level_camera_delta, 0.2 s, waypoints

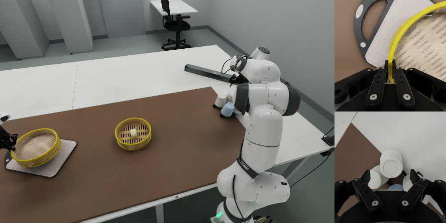R 483 740 1036, -11 95 30, 84 25 -48, 84. L -808 789 563, 3 100 1, 94 -3 35, 10. Camera 897, 0 68 74, 100 0 0

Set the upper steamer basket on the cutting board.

R500500497500500500499 L500500500500500500490
